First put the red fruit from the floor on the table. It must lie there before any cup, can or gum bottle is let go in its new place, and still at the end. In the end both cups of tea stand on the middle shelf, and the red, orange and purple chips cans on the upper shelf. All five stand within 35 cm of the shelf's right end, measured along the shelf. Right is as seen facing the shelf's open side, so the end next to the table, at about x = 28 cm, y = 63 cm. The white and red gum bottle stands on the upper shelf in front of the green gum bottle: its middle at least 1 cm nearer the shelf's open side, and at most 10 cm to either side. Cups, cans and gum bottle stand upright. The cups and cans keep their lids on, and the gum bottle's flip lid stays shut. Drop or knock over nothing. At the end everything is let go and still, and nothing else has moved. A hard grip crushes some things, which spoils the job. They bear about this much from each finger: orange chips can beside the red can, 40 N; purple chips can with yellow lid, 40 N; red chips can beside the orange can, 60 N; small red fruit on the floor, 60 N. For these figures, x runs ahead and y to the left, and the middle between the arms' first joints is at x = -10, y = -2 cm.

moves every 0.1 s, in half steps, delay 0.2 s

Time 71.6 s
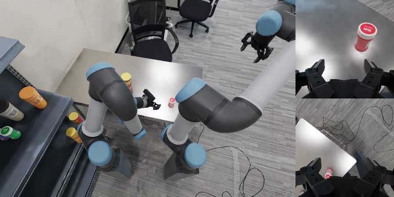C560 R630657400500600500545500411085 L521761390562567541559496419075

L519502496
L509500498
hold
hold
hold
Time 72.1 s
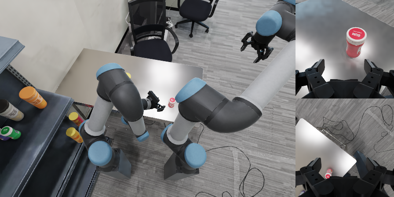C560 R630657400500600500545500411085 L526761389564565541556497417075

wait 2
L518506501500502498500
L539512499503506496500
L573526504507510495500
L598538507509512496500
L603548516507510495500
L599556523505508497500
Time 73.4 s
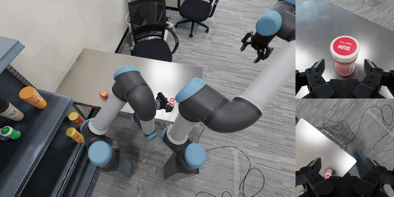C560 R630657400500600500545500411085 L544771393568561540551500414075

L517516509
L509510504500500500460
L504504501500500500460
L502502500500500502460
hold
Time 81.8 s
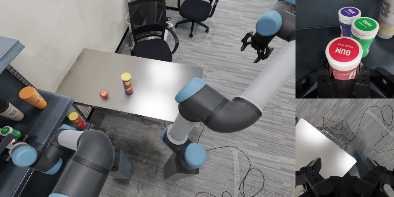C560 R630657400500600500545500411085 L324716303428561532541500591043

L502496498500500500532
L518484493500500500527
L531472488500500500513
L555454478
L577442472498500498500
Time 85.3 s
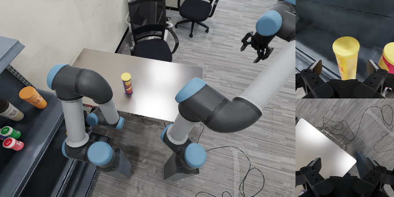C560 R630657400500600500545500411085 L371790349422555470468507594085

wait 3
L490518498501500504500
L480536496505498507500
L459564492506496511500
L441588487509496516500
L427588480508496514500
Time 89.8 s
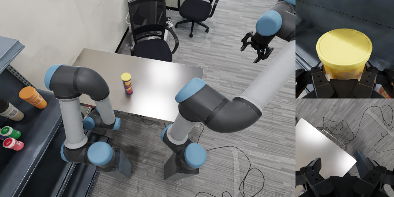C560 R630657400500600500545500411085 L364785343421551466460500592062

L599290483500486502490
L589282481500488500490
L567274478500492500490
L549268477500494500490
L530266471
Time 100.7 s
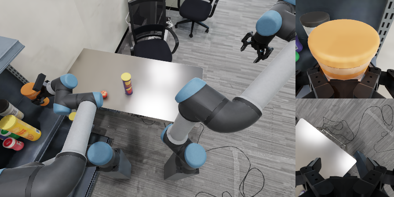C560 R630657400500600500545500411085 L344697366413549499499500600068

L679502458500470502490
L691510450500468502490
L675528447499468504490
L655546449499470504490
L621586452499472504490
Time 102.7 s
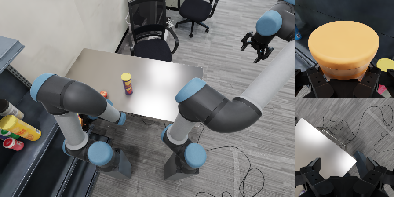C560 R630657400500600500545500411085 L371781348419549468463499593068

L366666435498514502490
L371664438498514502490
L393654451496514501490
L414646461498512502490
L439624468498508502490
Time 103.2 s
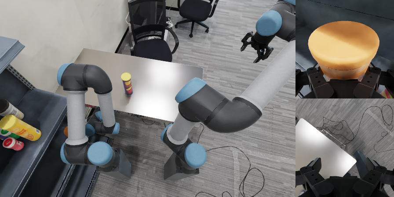C560 R630657400500600500545500411085 L351806341417549473469499595068

L462604476
L479582482
L489564486
L494544489
L498528491
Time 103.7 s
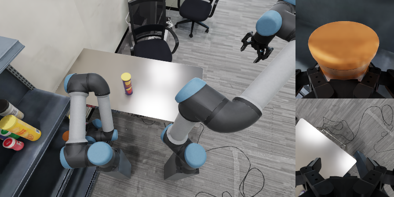C560 R630657400500600500545500411085 L344822339416549476472499596068

L500516492
L500508492
L500504492
L500502492
L499502494
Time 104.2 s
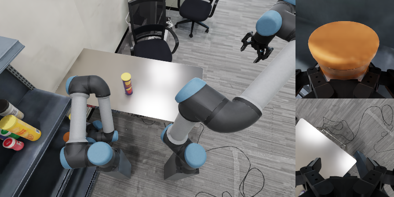C560 R630657400500600500545500411085 L344825338416549476472499596068

L499502496
L501500496
hold
hold
hold
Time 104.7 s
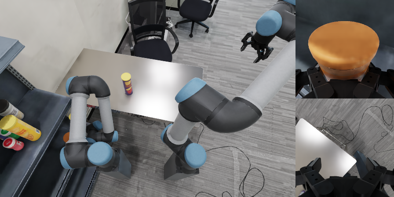C560 R630657400500600500545500411085 L344826338416549476472500596068

L500498500498500500517
L502498500498500500517
L502498502500500500517
L504498503500500500517
L517490507500500500515
L528484512
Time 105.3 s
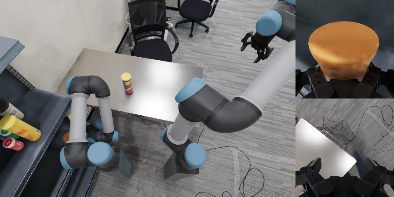C560 R630657400500600500545500411085 L344826337416548475472500596084

L548472515
L565462521
L583452533500506498500
L599444544501510496500
L603436565501522496500
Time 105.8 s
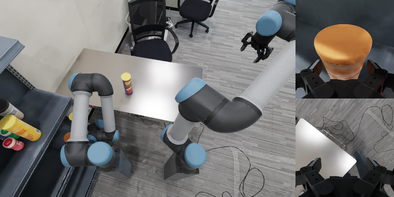C560 R630657400500600500545500411085 L350822339416548475472501596085

L606432586499532494500
L588436593499538494500
L571444593499540494500
L547460570499530496500
L529474548501520496500
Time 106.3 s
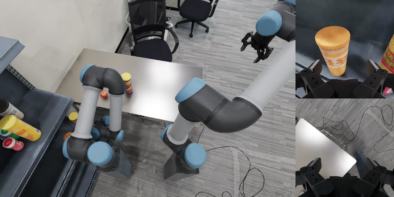C560 R630657400500600500545500411085 L364812351414550487486501599085

L515486527500512498500
L507494516
L504498509
L503500505
hold
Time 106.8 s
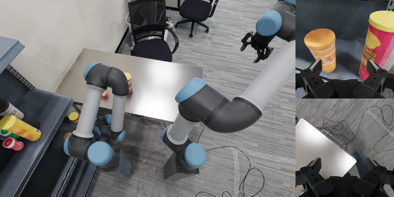C560 R630657400500600500545500411085 L368809356414551495495502600085

hold
hold
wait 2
L492492519500508500500
L486482538502516500500
L476468571502530502500
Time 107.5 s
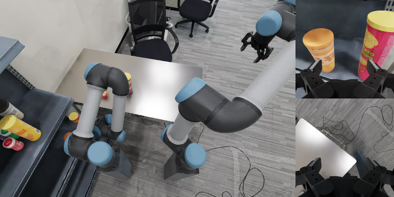C560 R630657400500600500545500411085 L368809357414551496496501600085

L469456596502540502500
L460460598502540502500
L453466593501538504500
L442488570501528504500
L433508550501518504500
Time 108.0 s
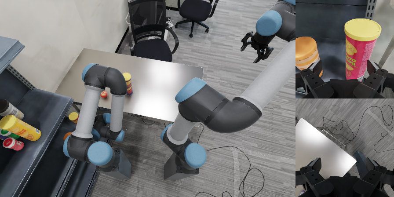C560 R630657400500600500545500411085 L365805368415552509511501599085

L430522533502510502500
L433530522
L442530515
L451528511
L466522506
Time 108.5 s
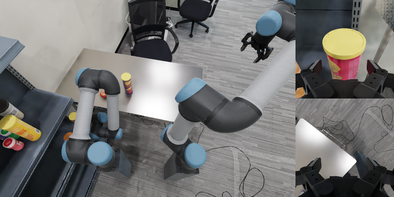C560 R630657400500600500545500411085 L355806376415550518521500598085

L477514504
L487510502500500500460
L492506500500500500460
L496504499500500500460
hold
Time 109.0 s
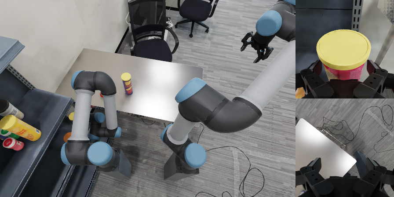C560 R630657400500600500545500411085 L351808377415550518521500598085

L498502500500500500460
L500502500500500500460
L500486500500500500460
L500472500498500500460
L503450496498498500490
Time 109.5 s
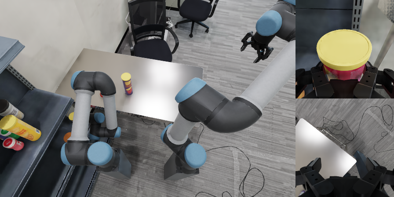C560 R630657400500600500545500411085 L351808377415550518521500598062

L505432495
L505442495
L505456497
L504472499
L502484498
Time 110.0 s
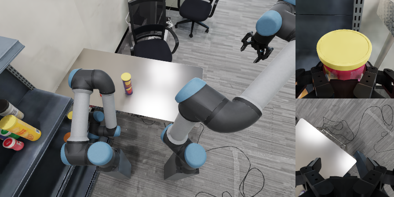C560 R630657400500600500545500411085 L351801376415550517520500598062

L502490500
L502492500
L502494500
L500496500
hold
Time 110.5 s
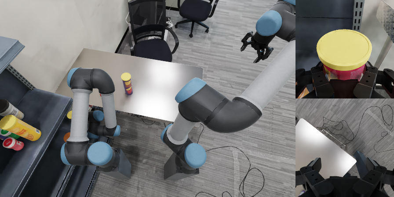C560 R630657400500600500545500411085 L351800376415550517520501598062

hold
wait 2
L511484496502496500490
L522468490502492500490
L542444486500486500490
L558426483500482500490
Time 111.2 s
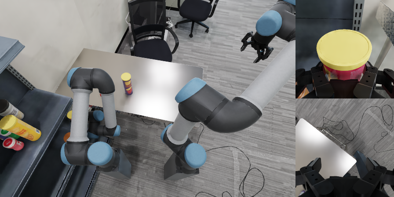C560 R630657400500600500545500411085 L352798376415550517519500598062

L575414490500482500490
L587406494500480500490
L600398499500484502490
L610392501500484502490
L622378499500488502490
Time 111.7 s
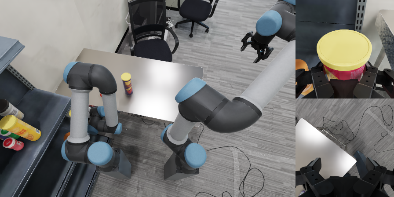C560 R630657400500600500545500411085 L362787375414550509510500599062

L631364495500490500490
L635342496500492500490
L637324496
L615306506
L595296516500498500490
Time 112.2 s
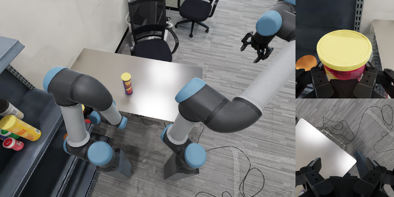C560 R630657400500600500545500411085 L379770376414550505506500600062

L562284539500502500490
L532280557500506500490
L498284573500508500490
L473286584500510500490
L449290584500510500490
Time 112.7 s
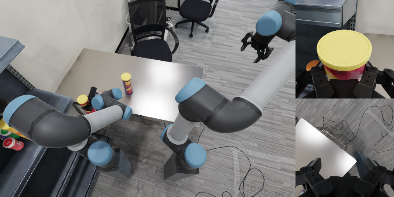C560 R630657400500600500545500411085 L390740382414550505506500600062

L429294582500510500490
L409296570500510500490
L394300561500508500490
L382306542502508500490
L371314526502508500490
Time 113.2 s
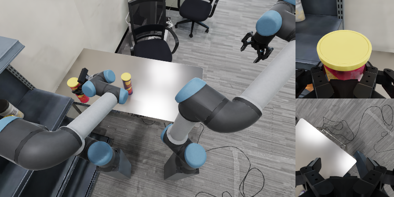C560 R630657400500600500545500411085 L382713393414550510511501599062

L364336500502506502490
L358356476
L346384443
L335408417
L330440402
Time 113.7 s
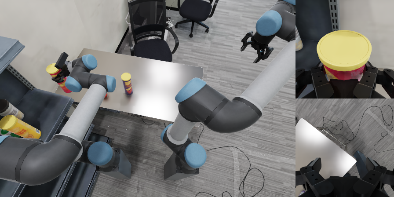C560 R630657400500600500545500411085 L361685395415550513515500599062

L332468392
L347496407500498500490
L364516427
L397534451500496500490
L426548471
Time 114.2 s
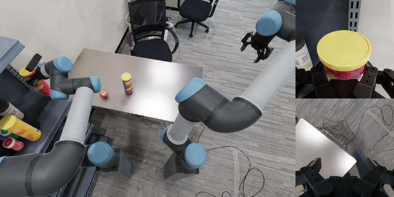C560 R630657400500600500545500411085 L336679382414550513515500599062

L456552483
L475552491
L489540496
L494528499
L498518500
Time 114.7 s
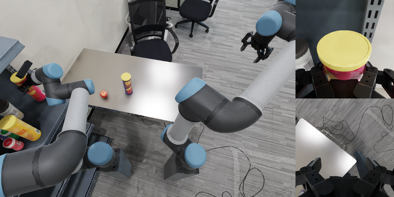C560 R630657400500600500545500411085 L328685378414550512514500599062

L498510502
L500508502
L500506502
L500506502
hold
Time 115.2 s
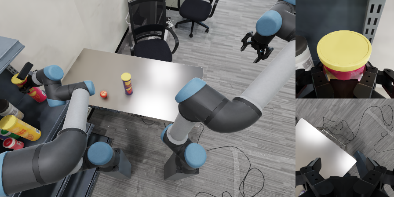C560 R630657400500600500545500411085 L327687378414550512514500599062

hold
hold
hold
L500500500500500500523
L500500500500500500523
L502498498500500500523
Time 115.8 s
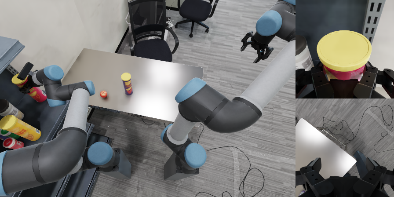C560 R630657400500600500545500411085 L327687378414550512514500599062

L504498499500500500523
L521486496500500500520
L540476494500500500506
L565462488
L587450484
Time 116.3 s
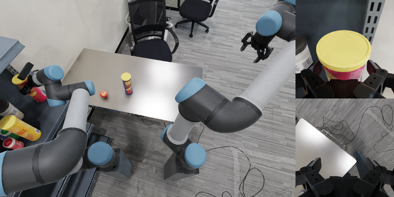C560 R630657400500600500545500411085 L328687378414550512513500599085

L590460469500498502500
L586472456
L566506431501492504500
L548536410503488507500
L520570388503484507500
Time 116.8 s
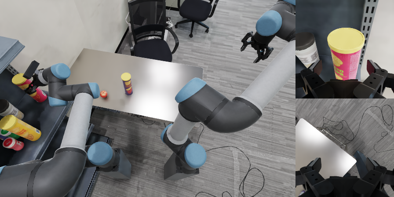C560 R630657400500600500545500411085 L339682375414550511513500599085

L496594373503480507500
L465598377501478506500
L441592387501476504500
L418572409499476504500
L404554428500476502500
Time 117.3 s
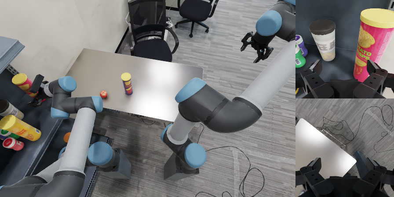C560 R630657400500600500545500411085 L341694357412548503503500600085

L422534452500482500500
L445520471500488500500
L467510483500494500500
L483504491
L493500497
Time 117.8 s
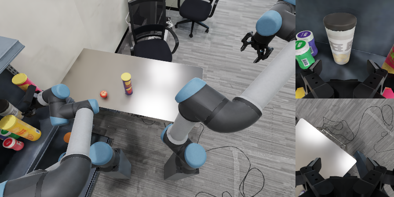C560 R630657400500600500545500411085 L330701349412547494493500600085

hold
hold
hold
hold
L483504495
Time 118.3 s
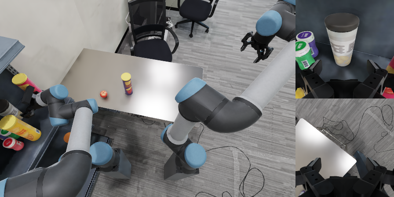C560 R630657400500600500545500411085 L329701348412547494493500600085

L462508488500498498500
L430512482500494498500
L405514477501492496500
L393512483500488498500
L388512488500488498500
L400514493500490498500
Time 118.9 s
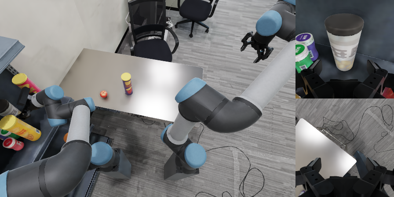C560 R630657400500600500545500411085 L320702346413548492490500600085

L413518495500492500500
L432518495
L446518496
L464512497
L478508500
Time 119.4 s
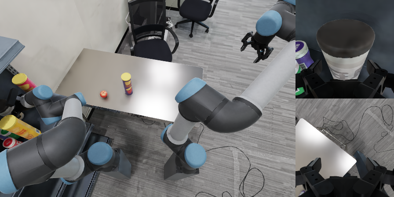C560 R630657400500600500545500411085 L308705345413548488486500599085

L487502502500500500460
L493498503500500500460
L497496504500500500460
L498496502
L500496502502500500460
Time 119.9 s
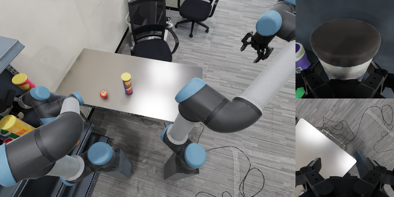C560 R630657400500600500545500411085 L304706344413548487486501599072

L500498502502500500460
L500482502500500500460
L500468502500500500460
L509450496
L516438489
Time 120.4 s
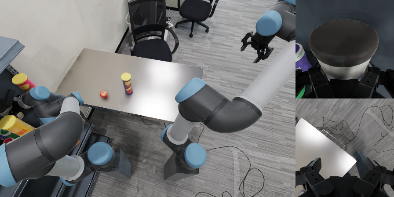C560 R630657400500600500545500411085 L304705344413548487486500599068

L516448489
L514460491
L509476494
L505486497
L502490498
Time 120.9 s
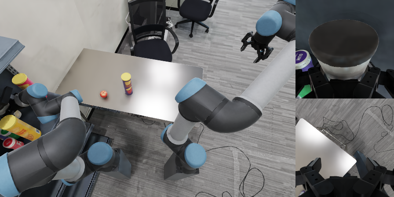C560 R630657400500600500545500411085 L306699343414549487486501599068

L502494500
L502494500
hold
hold
hold
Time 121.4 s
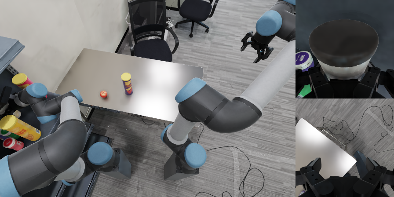C560 R630657400500600500545500411085 L306698343413548487486501599068

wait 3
L522502504
L545502509
L587504513
L621508517
L649508521
L666510524500502500490
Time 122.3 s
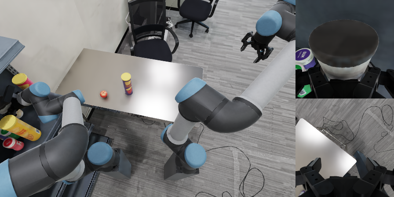C560 R630657400500600500545500411085 L313697345413548487486500599068

L676508526
L682506527
L690502527
L699498526
L711496525500498502490
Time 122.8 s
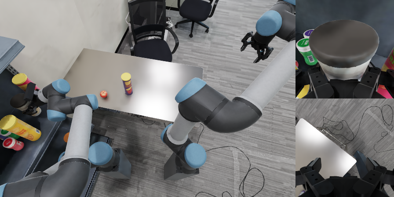C560 R630657400500600500545500411085 L336698349414549488486500599068

L724496523500494502490
L715510517500492502490
L697522514499490504490
L661558511499492504490
L630590515499492504490
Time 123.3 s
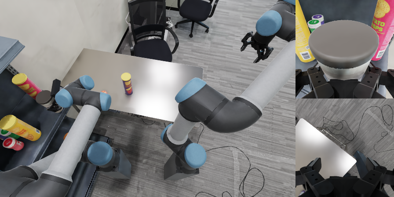C560 R630657400500600500545500411085 L369700355414550487485500599068

L600636520499494504490
L579674524
L559704524
L542722523
L520732520498502500490
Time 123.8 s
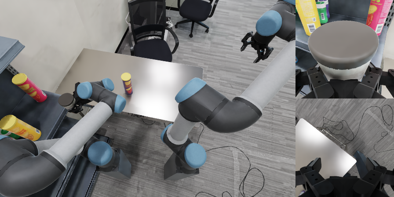C560 R630657400500600500545500411085 L386717358414549484482499598068

L504736519
L474732517498508500490
L450726517498510500490
L419716517498512502490
L395708516498514502490
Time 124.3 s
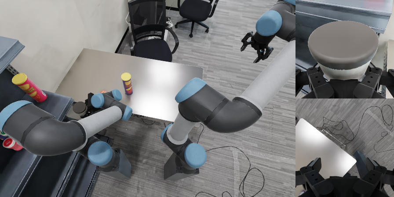C560 R630657400500600500545500411085 L389749363414549486483499599068

L379698513498514502490
L367690511500514502490
L364684506500514502490
L361684501500516502490
L365690494498516502490
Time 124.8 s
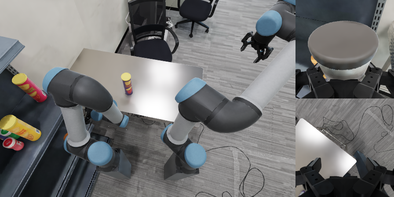C560 R630657400500600500545500411085 L375779367413549492490500600068

L368698488498516502490
L386692480498512502490
L404684471498510502490
L429658468500506502490
L453628468
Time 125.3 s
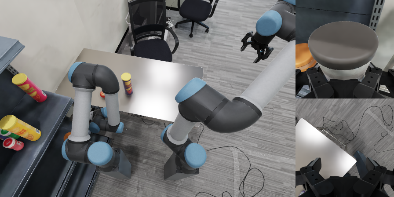C560 R630657400500600500545500411085 L357807369413549498498500600068

L474594475
L487572483
L494548489
L496530491
L497516493
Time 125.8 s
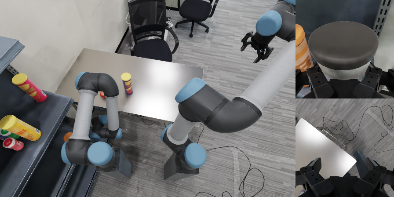C560 R630657400500600500545500411085 L352823366413549500499499600068

L497508493
L499504494
L499502496
L499502496
L499502496
